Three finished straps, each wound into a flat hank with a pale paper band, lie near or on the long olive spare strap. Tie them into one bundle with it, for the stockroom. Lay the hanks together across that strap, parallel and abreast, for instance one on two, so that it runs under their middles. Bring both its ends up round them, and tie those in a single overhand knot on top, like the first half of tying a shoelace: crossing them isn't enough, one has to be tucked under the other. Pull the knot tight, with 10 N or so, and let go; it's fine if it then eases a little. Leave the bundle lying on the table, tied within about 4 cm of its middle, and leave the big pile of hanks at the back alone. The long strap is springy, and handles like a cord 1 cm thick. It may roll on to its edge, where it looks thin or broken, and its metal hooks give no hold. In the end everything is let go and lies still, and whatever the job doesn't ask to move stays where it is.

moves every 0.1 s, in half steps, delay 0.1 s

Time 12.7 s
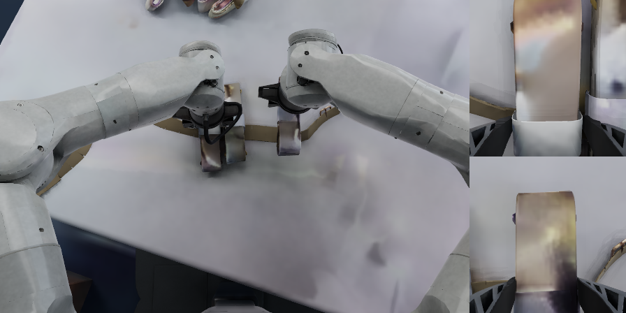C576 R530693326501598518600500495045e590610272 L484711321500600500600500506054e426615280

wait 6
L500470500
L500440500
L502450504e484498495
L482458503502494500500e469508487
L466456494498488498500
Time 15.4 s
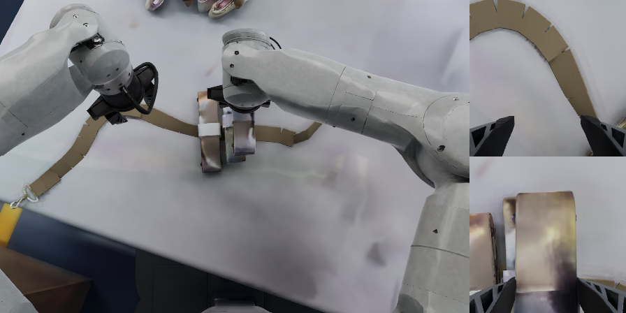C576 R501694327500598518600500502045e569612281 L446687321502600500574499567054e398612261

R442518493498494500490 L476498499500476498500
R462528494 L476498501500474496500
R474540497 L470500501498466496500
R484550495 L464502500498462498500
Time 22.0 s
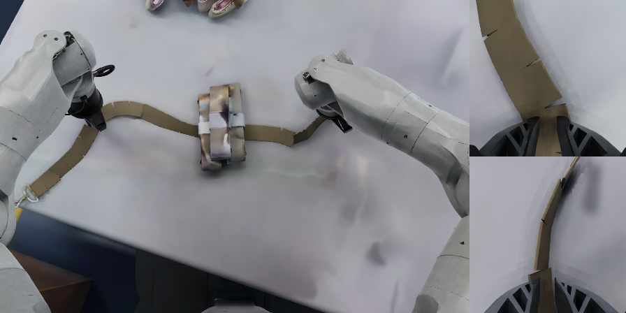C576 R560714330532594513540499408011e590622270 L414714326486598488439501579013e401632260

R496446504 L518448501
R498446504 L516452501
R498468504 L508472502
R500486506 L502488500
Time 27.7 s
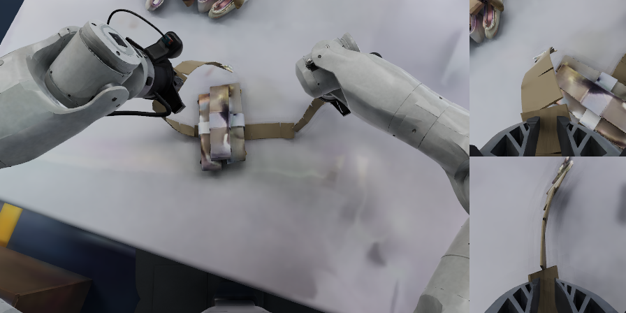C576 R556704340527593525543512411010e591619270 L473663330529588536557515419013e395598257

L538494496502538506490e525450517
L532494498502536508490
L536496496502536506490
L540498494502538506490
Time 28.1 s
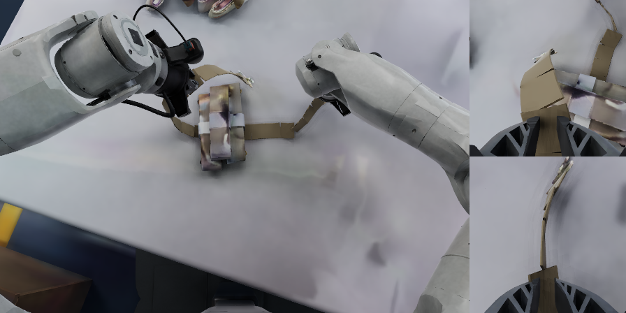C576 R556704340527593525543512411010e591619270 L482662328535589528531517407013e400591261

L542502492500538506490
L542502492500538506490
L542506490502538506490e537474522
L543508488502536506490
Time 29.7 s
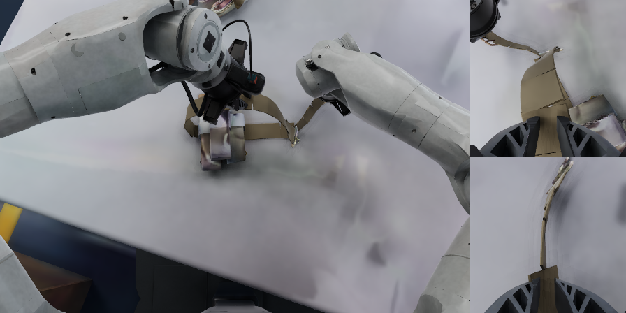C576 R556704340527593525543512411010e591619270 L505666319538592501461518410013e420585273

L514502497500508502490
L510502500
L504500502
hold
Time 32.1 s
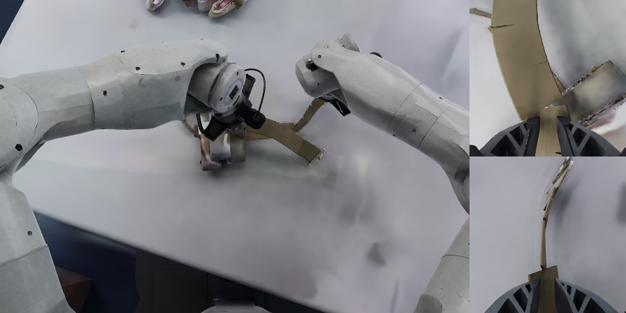C576 R556704340527593525543512411010e591619270 L501696320521598505444516419013e429595280

L479512511504496506490
L482512507
L484510505500498504490e492510498
L484508505
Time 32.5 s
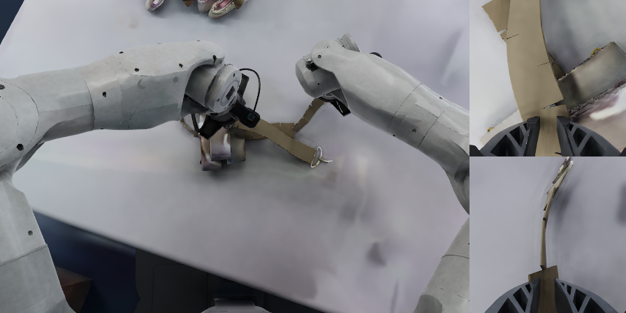C576 R556704340527593525543512411010e591619270 L498698322517598507444516418013e429596280

L490506504502498502490
L488506507
L488508505502498502490
L490506502
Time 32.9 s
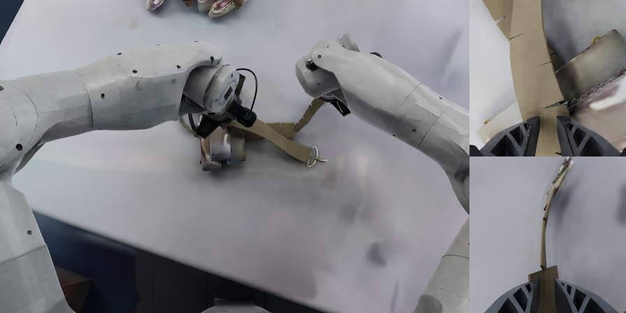C576 R556704340527593525543512411010e591619270 L496699323516598509445516418013e428597280

L494504500
L496502498
L496502498
L498502498
L498502498
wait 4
L501500488500498502490
L505500476502496504490
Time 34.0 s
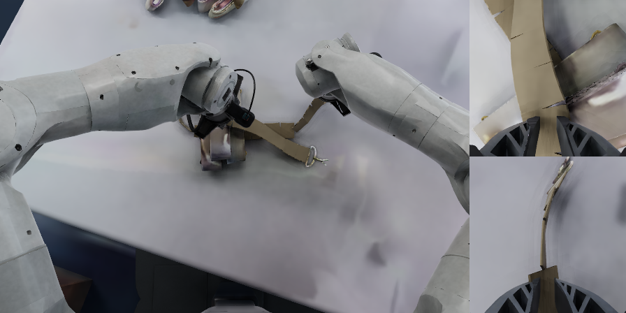C576 R556704340527593525543512411010e591619270 L495699323515598510446516417013e428597280

L510500467502496502490
L510500467502496502490
L511498469502496502490
L513496469502496502490
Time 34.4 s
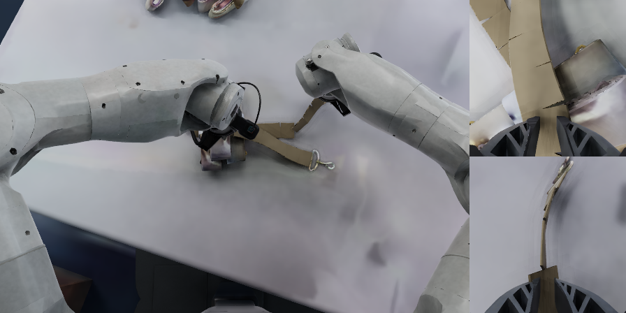C576 R556704340527593525543512411010e591619270 L496700317512599512449516416013e427596280

L509498480
L509498482500498502490
L507498482
L511500477500498500490
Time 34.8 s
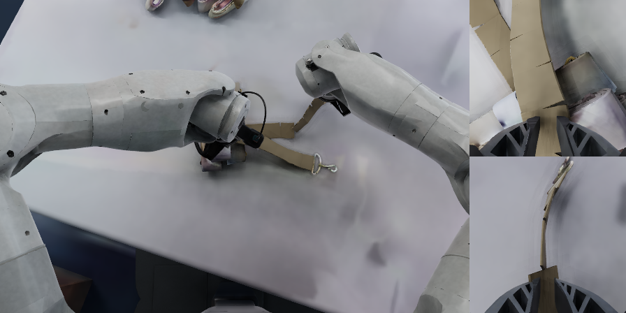C576 R556704340527593525543512411010e591619270 L497699313510599513451516414013e428596280

L507500488
L505500488
L505498488500498502490
L505498486
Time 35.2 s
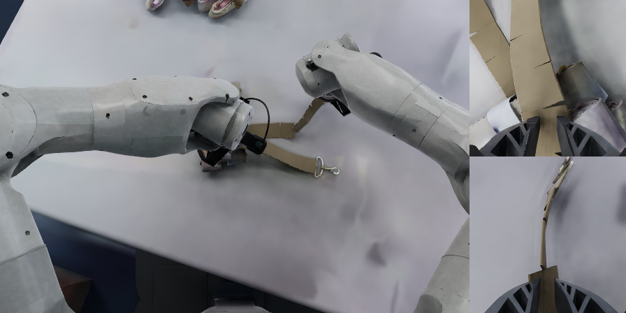C576 R556704340527593525543512411010e591619270 L498699310509599514452516414013e428597280

L509500486
L507500486502498500490
L506500490
L506500492
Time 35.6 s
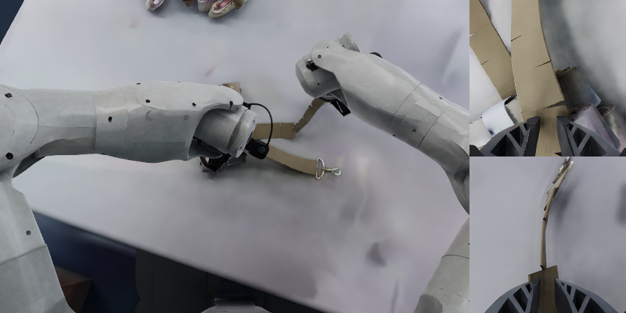C576 R556704340527593525543512411010e591619270 L499699308508599515453517413013e428597280

hold
hold
hold
L502500498498502500518
L502500500498502500518
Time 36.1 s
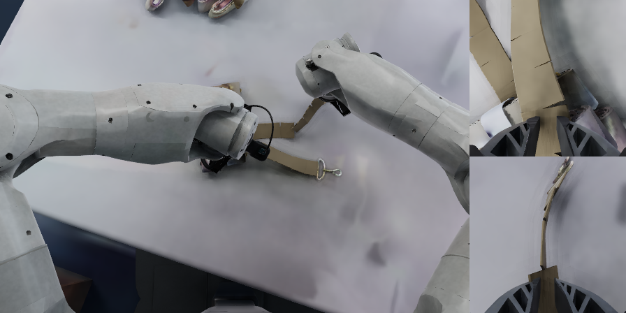C576 R556704340527593525543512411010e591619270 L499699307508599514453516413016e428597280

L500500502500500500514
hold
hold
hold
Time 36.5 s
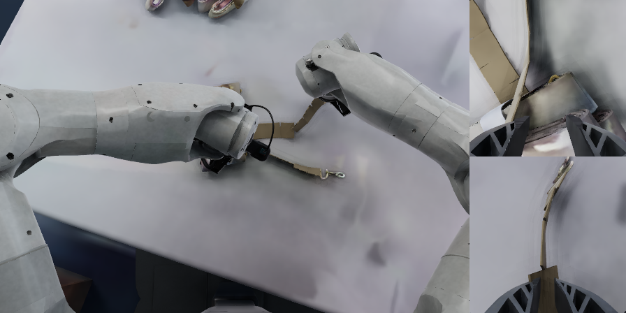C576 R556704340527593525543512411010e591619270 L499699308508599514453517413030e428597280

hold
hold
hold
R483478487504490498491 L498468496500500500506
R467456472506478494491 L496438492500500500506
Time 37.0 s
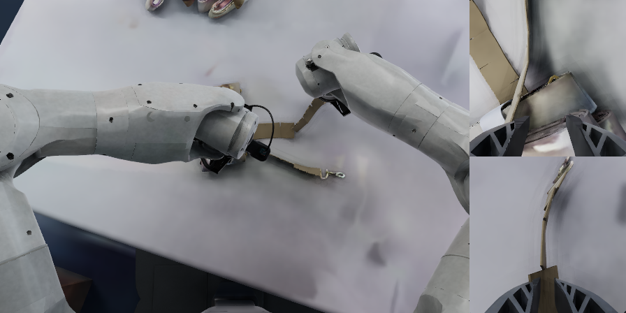C576 R555703339527593527546512412010e591618270 L498698307508599513453515413033e426595278

R452436458508468492491 L480414497498494492509
R448424455508464492491 L460408498493490486507
R448434459504466494491 L444436505489486483500
R452448466502468494491 L442464509487484479500
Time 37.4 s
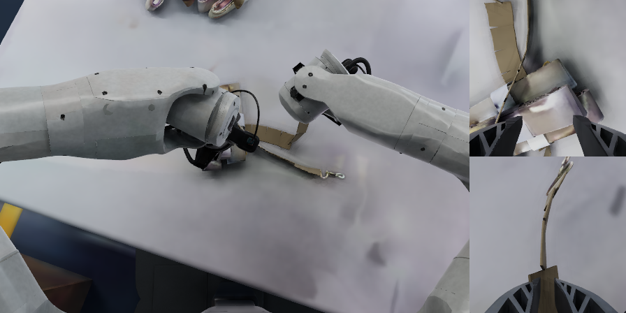C576 R544691330524590536566512426010e594612269 L492682306516598509459515410042e416589272

R465466474500476496491e494458504 L450484506487484485500
R463470474498474496491e492456504 L448486507487484485500
R455460474498468494491 L438484509485482479500
R461470478498476496491 L448488511489484485500e448526459
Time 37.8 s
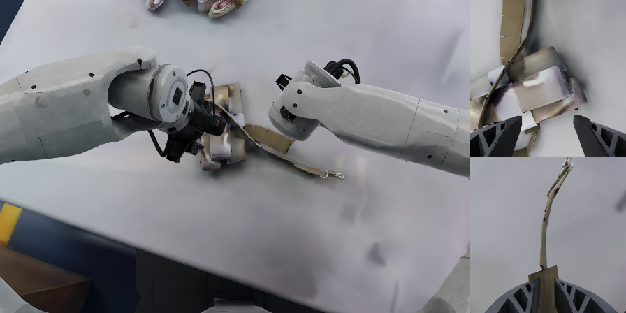C576 R536685324520590539580507441010e593606269 L480679307529596500471509405042e403591263

R461476476496476498491 L448490511491482482500e450532456
R452474468494468498491 L442490507489480477500
R463480478496476498491e488470505 L450494508493484484500
R461482476496474498491e484468507 L452498506495482482500
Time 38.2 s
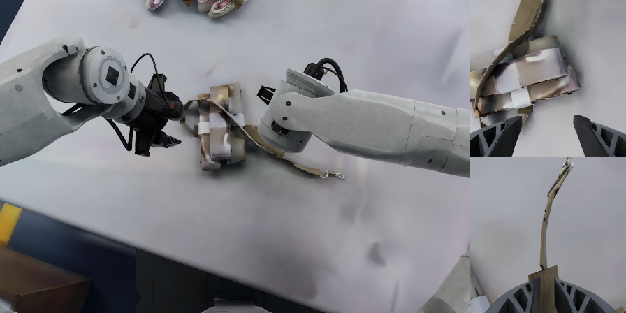C576 R529681319514591538590504456010e591602270 L470677309540592499483506402042e392597252

R450476470496466496491 L442498505495476474500
R440480463494462496491 L428504508497470472500
R438486461494460496491 L432506505499472472500
R438490461496460498491 L434510503501472474500
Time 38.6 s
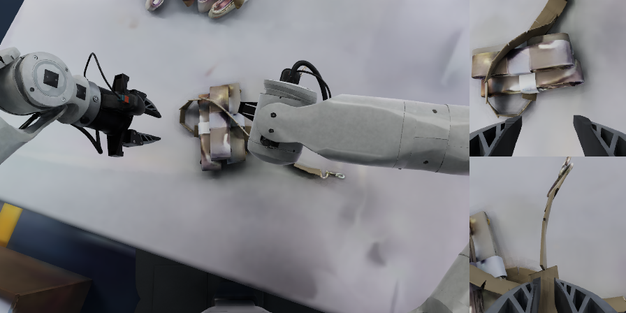C576 R518678312507593537598500480010e587598272 L458676310557582506502506400042e384603239

R438494463496460500491 L436512505503470474500
R438500463494460498491 L438512503503470474500
R438504463496460498491 L434512503503470474500
R438506461496460500491 L434512503503470474500
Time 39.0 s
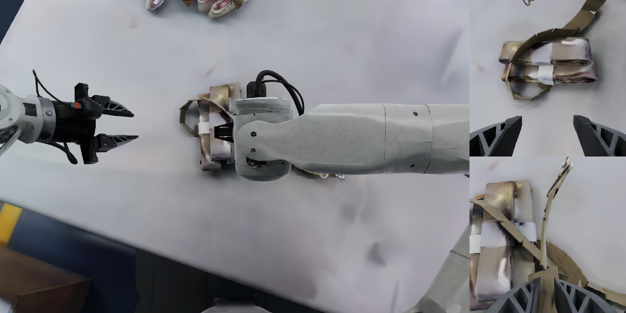C576 R506677305498594534600499509010e582597275 L445677311570569521523506403042e380609225

R438508459496460500491 L434512503503470474500
R438516461496460500491 L448512503501476478500
R438522459494462498492 L458512500499482484500
R461516472496476498492 L476508501500490492500
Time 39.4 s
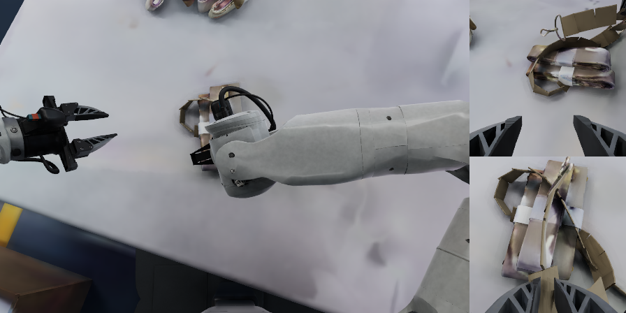C576 R494680297489595529593500537010e576598278 L435679311575556534540502408042e379612217

R467524482496486498492 L488506501
R469532483494488498492
R471534479494488498492
R479526483496490498492
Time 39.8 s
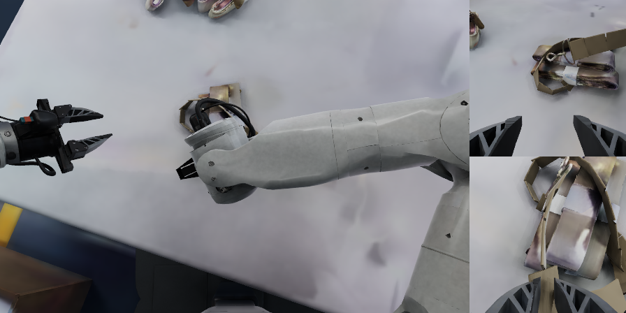C576 R488685294487596525589500545010e570600280 L434679311575556535541502409042e379612216

R485524487496494498492
R488520493
R490518492498498498492
R492514494
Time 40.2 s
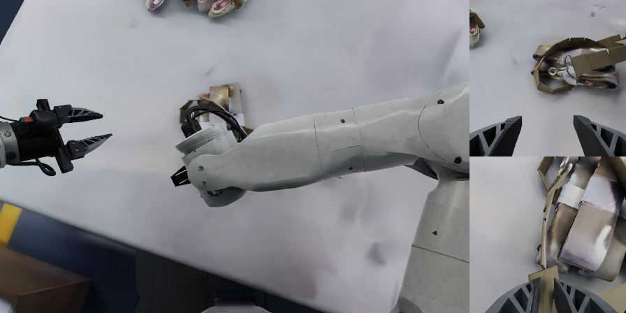C576 R485689292488597523588500548010e567602282 L433680311575556536542502409042e379612216

R492512494498498500492
R492512494498498500492
R494512496
R494512494498498498492
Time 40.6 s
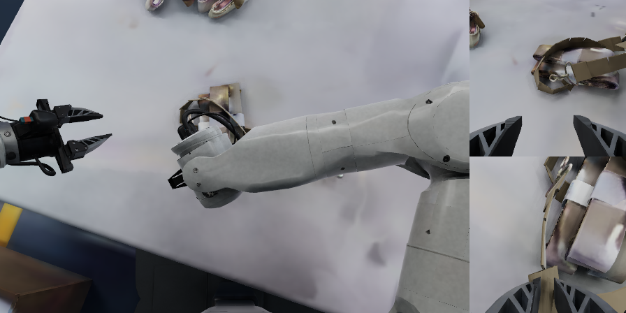C576 R484692291488597522587500549010e565604282 L433680311575556536542502409042e379612216

R496508496
R498504498e502512500
Re504510500
hold
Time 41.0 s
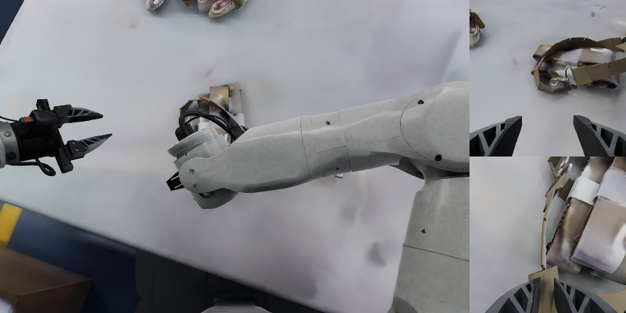C576 R483693291488597521587500550010e564605283 L433680311575556536542502409042e379612216

hold
hold
R495510520502506502492
R488520539506512504492
